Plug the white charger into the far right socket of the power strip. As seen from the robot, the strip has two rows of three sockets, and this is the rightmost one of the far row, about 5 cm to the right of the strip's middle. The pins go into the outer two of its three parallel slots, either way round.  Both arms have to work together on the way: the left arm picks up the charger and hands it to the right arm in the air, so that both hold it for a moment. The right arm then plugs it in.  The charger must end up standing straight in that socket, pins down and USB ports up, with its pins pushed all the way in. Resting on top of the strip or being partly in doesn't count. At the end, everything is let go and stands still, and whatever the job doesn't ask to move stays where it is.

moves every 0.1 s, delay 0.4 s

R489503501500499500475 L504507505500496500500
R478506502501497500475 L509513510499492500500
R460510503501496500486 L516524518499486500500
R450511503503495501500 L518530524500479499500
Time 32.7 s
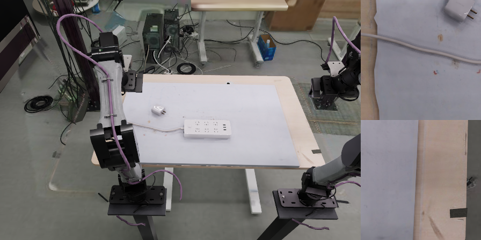C549 R631651412501590544600499499090 L454649418502588547600499496090

R439512505505496501500 L520538532500472499500
R435514507506497501500 L520542537501467500500
R432515509506498501500 L521543541502464500500
R432514512506499501500 L521543541503462501500
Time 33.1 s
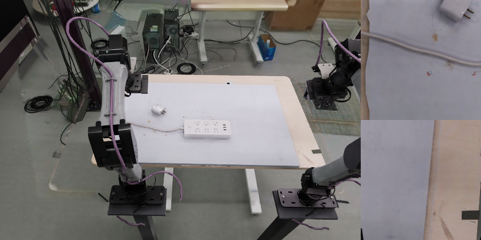C549 R619654413497590542600500508065 L461656420500590545600499502090

R432515514506500501500 L520542541504460501500
R430518515506499501500 L521542540504460501500
R435518514506500502500 L519537537505463501500
R439515514506500502500 L519529537506465501500
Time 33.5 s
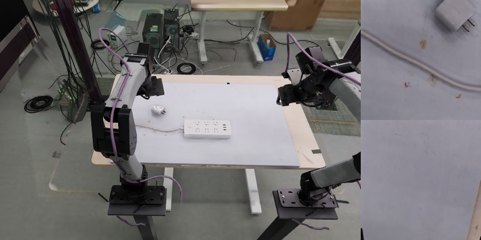C549 R595660412490589544598500520065 L471671431488592538596500528090

R447512514506500502500 L516522531506469501500
R452508514506500502500 L514520527505472501500
R459501514507500503500 L509518518503477501500
R463495513508500504500 L507517513501480502500
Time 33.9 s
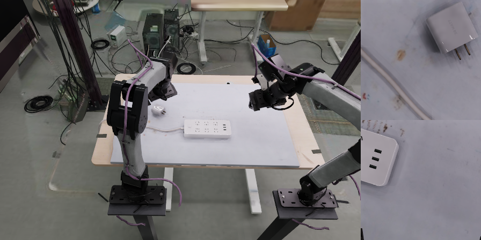C549 R572667414487589544596500528065 L479687441476592530582503557090

R470494511507500503500 L504513508500484503500
R474495510506500502500 L503511506499487503500
R480495509505500502500 L500508501498490504500
R485495508504501501500 L499506499498492504500
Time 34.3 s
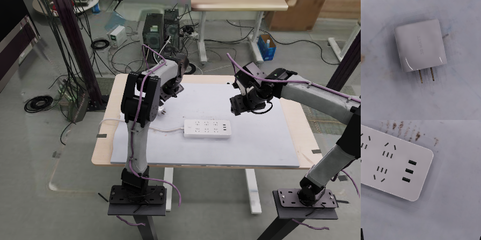C549 R558672416485588545595500531065 L485695450471592528567498575090

R489494507504501501500 L497504497498495504500
R491493507504501501500 L497503497497496504500
R494493506503501501500 L496502496497498504500
R495493505503501501500 L496502496497498504500
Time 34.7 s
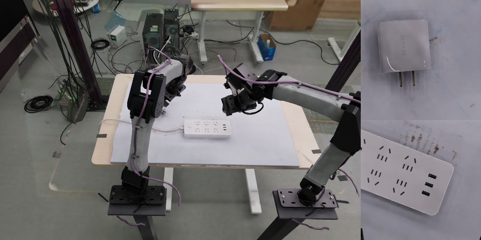C549 R552673417484587546595500533065 L488698453469592526558497581090

R495493505503501501500 L495503495497499505500
R496494505503501501500 L495502495497499505500
R496494505503501501500 L495502495497500505500
R496494505503501501500 L495503495497500505500
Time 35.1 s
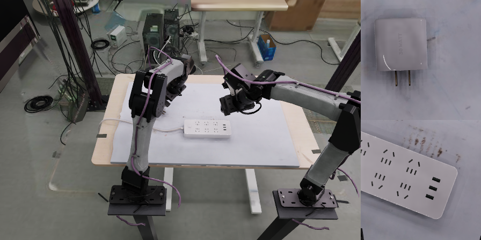C549 R551673418483587547595500533065 L488698454469592525556496583090

R496494504 L495503495497500505500
R496494504 L495502495497500505500
R496495504 L495503495497500504500
R496495504 L496503495497500504500
R496495504 L496503495497500504500
R497495503 L496503495497500504500
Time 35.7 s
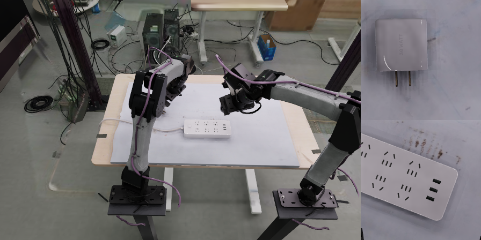C549 R551673418483586548595501532065 L488698454469592525556496583090

R497496503 L496503495497500504500
R497496503 L496503495497500504500
R497496503 L496503495497500504500
R497496503 L496502496497500504500
R497496503 L497501497
R497496503 L498499499
R497497503 L499498500
R498498502 L499498500
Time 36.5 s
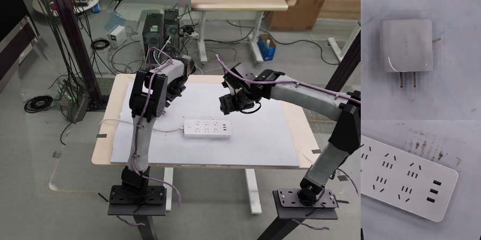C549 R551673418483586548595501532065 L487699453466591523556500583090

L500498501
L500498501
L500498501
hold
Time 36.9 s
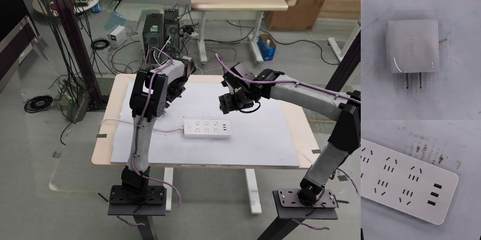C549 R550672419483585549595501532065 L487699452465591523556501583090

hold
L495507501500499500488
L491516501500498500488
L487523501500498500493
L485529501
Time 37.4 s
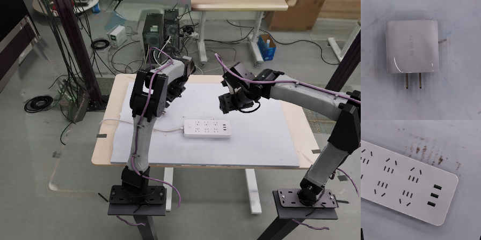C549 R550672419483585549595500532065 L487699452465591523556501583090

L485526504
L488522506
L492516506
L494513504
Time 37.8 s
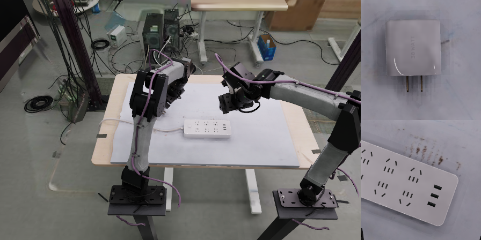C549 R550672419483585549595500532065 L485703452465591522555502583079

L495511502
L495510501
L495508500
L495507499
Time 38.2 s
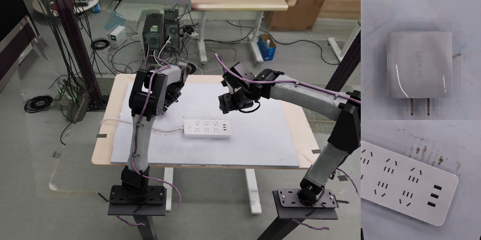C549 R550672419483585549595500532065 L483708453465591522555501584079

L495507498
L495506498
L494506498
L495506498
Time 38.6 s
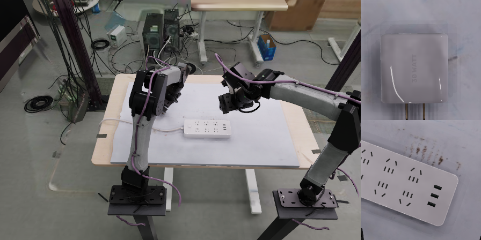C549 R550672419483585549595500532065 L483708454465591523555500584079

L495506498
L495506498
L495506498
L495506498
L496505498
L498503499
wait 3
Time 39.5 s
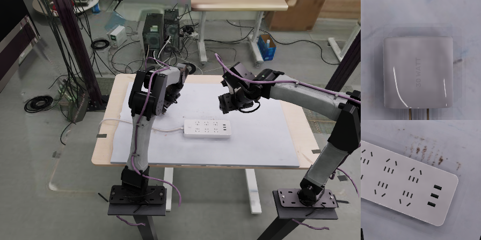C549 R550672419483585549595500532065 L481710453464591522555501584079

hold
hold
hold
hold
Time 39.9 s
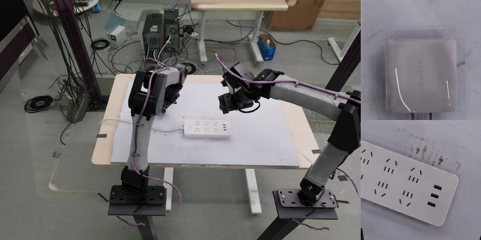C549 R550672419483585549595500532065 L481710454464591522555501584079

hold
L498504502
L496510503
L492518505
L490525507
L491526507
L494523507
L497515507
L500510507
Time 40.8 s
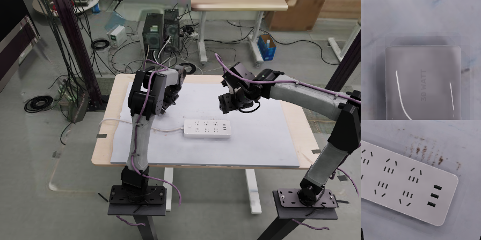C549 R550672419483585549595500532065 L479714454464591522555501584079

L501506505
L501506503
L501505501500500499460
L501505500499500499460
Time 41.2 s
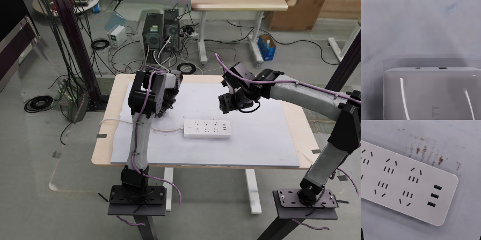C549 R550672419483585549595500532065 L476720455464591521555502584079

L501504500499500499460
L501504499499500499460
L501504499499500499460
L500504499499500499460
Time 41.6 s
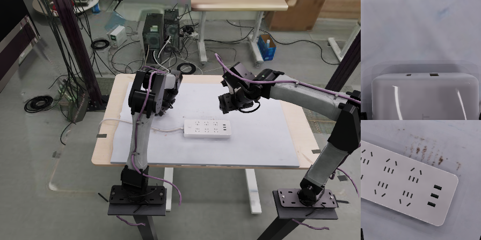C549 R550672419483585549595500532065 L477720456464590523555501584050

L501504499
L501504499
L501504499
L501504499
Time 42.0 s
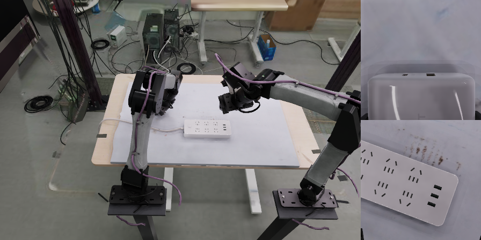C549 R550672419483585549595501532065 L477720456464591523555501584050

L501504499
L501504499
L500504499
L501504499
L501503499
L501503499
L501503499
L501504499
L501503499
L501503499
L501503500
L501503499
L501503499
L501503500
L500503499
L501503499
L501504499
L501503499
L501503499
L501503499
L500504499
R500500502498497502500 L502493499500501500490
R499500505497494505500 L504481498501503500490
R498500508494488510500 L512465492505512503490
R497500512492483514500 L521449488510520505490
R494500512490478517500 L532436484517531508490
R490500510489473520500 L541427490525538510490
R486500508489470522500 L543431495531541511490
R483499508489468524500 L542437497532541512490
R481496507489467525500 L542443499533541512490
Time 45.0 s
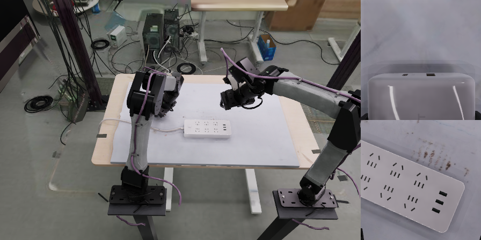C549 R551671424470586542591513539065 L480716448466590527567503574050

R480494506489467527500 L544444500534541511490
R482494501489468525500 L547443500535541510490
R485496496488470524500 L550442500536541508490
R486496491489473522500 L551443500535539506490
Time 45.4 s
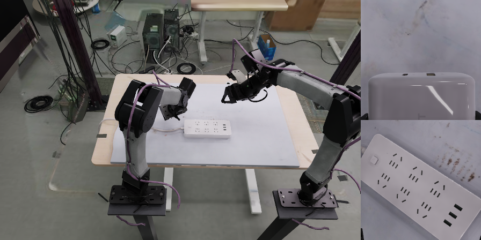C549 R550673430447582524577534555065 L493704439478579557593499537050

R488496490489476520500 L551445499534537504490
R490496488490480518500 L549448499531534502490
R491495488490483516500 L547449499528531500490
R492497487491486513500 L542451500526526498490
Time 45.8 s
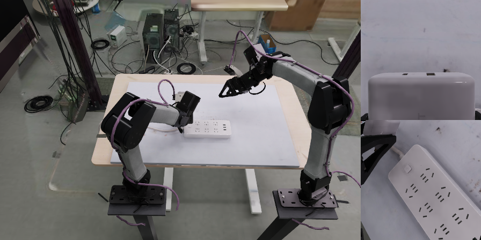C549 R546674437429570502553552567065 L505700433501564577600507493050

R492497488492489512500 L539452499524523496490
R494498488492492510500 L534456499521519495490
R495498488493494508500 L530459499518516495490
R496497490494495507500 L525461501516512494490
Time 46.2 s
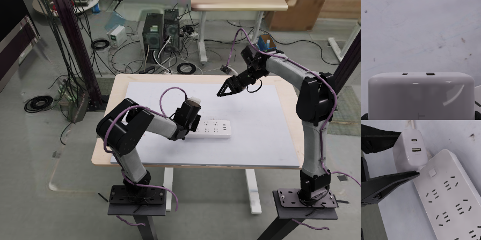C549 R543674437422561486535561571065 L515697430522552582591518464050

R497497491495496506500 L521465501514509493490
R499497492495497505500 L517468502512507493490
R499497492495498504500 L515470502511505493490
R500497492495498504500 L513472503509504493490
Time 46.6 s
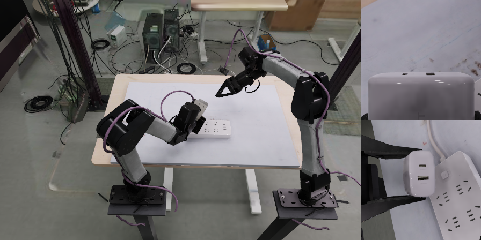C549 R541675436420557481529564571065 L521694428535545582584525451050

R500497492495498504500 L511473502509503493490
R500497492495498504500 L510473502508502492490
R500497492495498504500 L510473503508501492490
R500497492495498504500 L510473503508501492490
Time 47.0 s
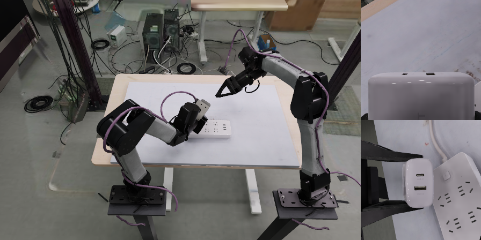C549 R541675436420557481528564571065 L523693428538542582581527448050

R500498493495498504500 L510473503508501492490
R499499495496499503500 L509473504508501492490
R499501497497499502500 L509473504507501492490
R500501498 L509474503507501493490
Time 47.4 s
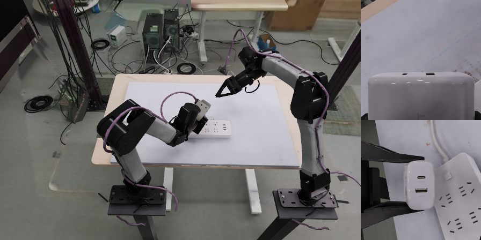C549 R541674436419555479527565571065 L524693428539542582581527448050

L509474503507501493490
L509474504507501493490
L509474504507501493490
L509474504507501493490
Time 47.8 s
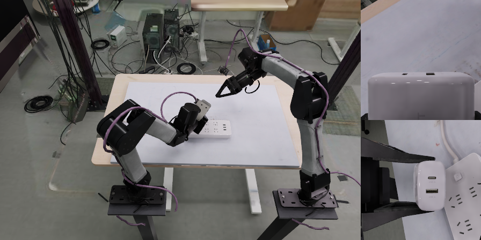C549 R541674435418553477524567570065 L524693428539542582581527448050

L509474504507501493490
L509474504507501493490
L509474503507501493490
L508476503507501493490
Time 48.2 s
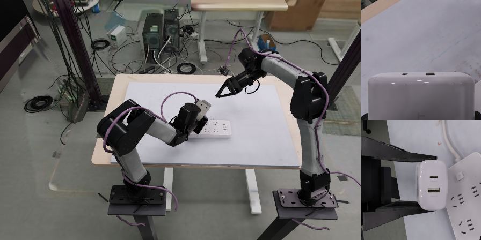C549 R541674434418553477524568570065 L524693428539542582581527448050

L505479503505500494490
L504482503504500495490
L503484503504500496490
L503485503504500496490
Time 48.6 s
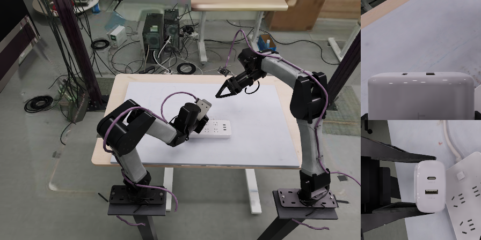C549 R541674434418552476523568569065 L525691428541539583581526448050

L503485503503500496490
L502486502503500497490
L502487502503500497490
L502487502503500497490
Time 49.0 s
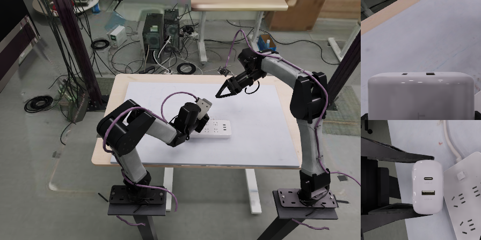C549 R541674434418552476523568569065 L525690428541537583581526448050

R493506498 L502487502503500497490
R486513495499500501500 L502487502503500497490
R477520492 L502487502503500497490
R470523489498501501500 L502488502503500497490
R466517490 L502490502
R468513493502501502500 L502494502
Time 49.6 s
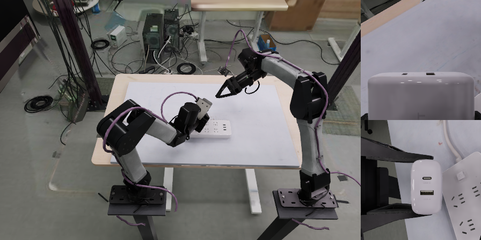C549 R540675434418552476524568569065 L525689428541537583581526448050

R473506498503502503500 L501496501
R477504500503502502500 L501496501
R481504500503502501500 L501497501
R482504500503502501500 L501497501
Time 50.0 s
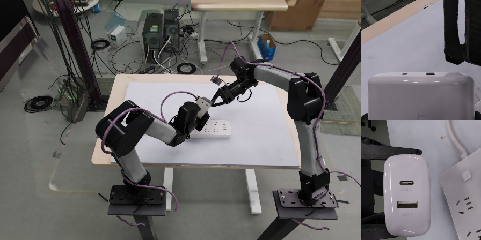C549 R532684430419551473523572566065 L526687428542534584582525449050

R486506499 L501497501
R489506499 L501497501
R491504500502502499489 L501497501
R493504500502502499489 L501497501
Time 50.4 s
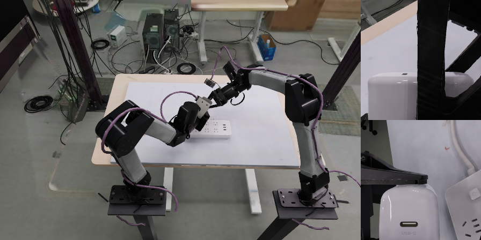C549 R526686429417550474522571567065 L526687428542534584582525449050

R495504500501501498494 L501497501
R496504500 L501498501
R497503500
R497503500
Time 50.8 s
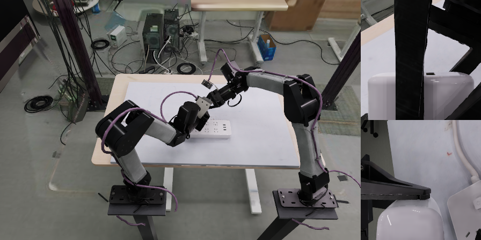C549 R524686429417549474521571567054 L526687428542534584582525449050

R497503500
R496503500
R497503500
R497503500
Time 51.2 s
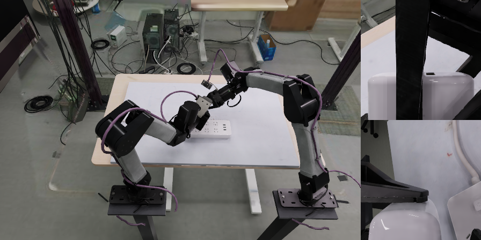C549 R524687429417549474521571567054 L526686429542533584582525449050

R497503500
R496503500
R497503500
R497502501
R498502501
R498502501
R498502501
R498502501
R498502501
R498502501
R498502501
R498501501
R499500502
R499499502
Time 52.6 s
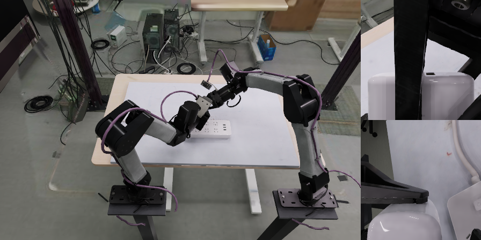C549 R524687428417550475522571567054 L526686429542533584582525449050

R499499502
R499499502
R499499502
R499499502501501501460
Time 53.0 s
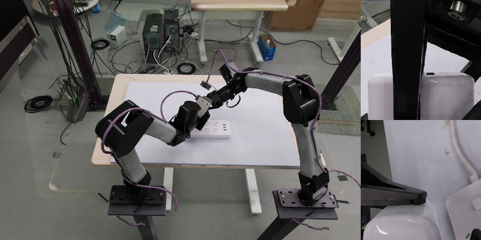C549 R523688428418551475523571567054 L526686429542533584582525449050

R499499502501501501460
R500500502502501500465
R502502504502502499471
R502502504502502499471
R502502505502502499471
R502502505
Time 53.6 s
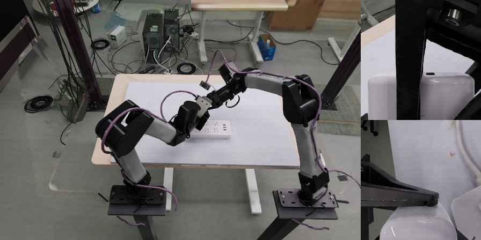C549 R522687427417550474521571567029 L526686429542534584582525449050

R503502505
R503502505
R503502505
R502502504
R502502504
R502502504
R502502504
R502502504
R502502504
R502502504
R502502504
R502502503 L501499499500500500523
R501501503 L501499499500500500523
R501500502 L501498499500500499520
R500496499 L495503502
R500494497 L491507504497497502500
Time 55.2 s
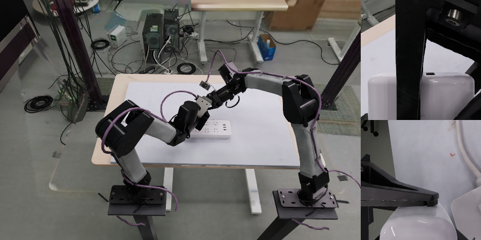C549 R522687428417549474521571567029 L525687429542534584582526449052

R500494496499498502490 L490508503497497503500
R500494496499498503490 L487507497496497503514
R500493496498498503490 L483505492496496503514
R500494495498498503490 L473500478496496503508
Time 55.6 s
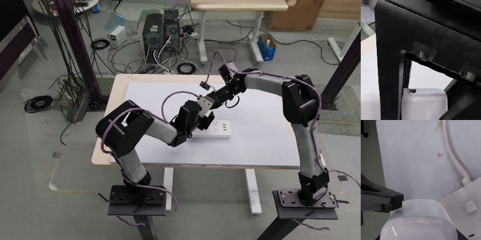C549 R523689429418553478526569568029 L529684428546530584581525447072

R500494495498498503490 L463503464494496505500
R503494496501497501490 L450508457492495507500
R506495496503495500490 L443511458491494509500
R513497497510492496490 L441518467489492510500
